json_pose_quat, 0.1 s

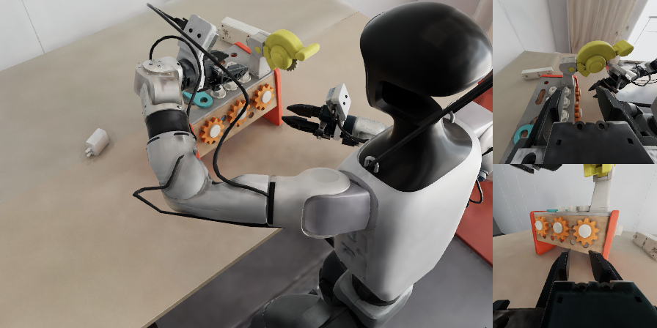R 293 -33 100, 79 61 0, 61 -79 0, 29. L 341 71 247, 17 -93 -32, -98 -19 0, 47. Camera -220 415 780, 52 -35 -78, -55 -83 0
{"right": {"position": [0.293, -0.033, 0.100], "rotation": [0.229, -0.670, -0.231, -0.668], "gripper": 0.029}, "left": {"position": [0.341, 0.071, 0.247], "rotation": [0.372, 0.627, -0.518, 0.447], "gripper": 0.047}}

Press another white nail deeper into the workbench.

{"right": {"position": [0.293, -0.040, 0.101], "rotation": [0.228, -0.668, -0.229, -0.670], "gripper": 0.030}, "left": {"position": [0.341, 0.071, 0.246], "gripper": 0.048}}
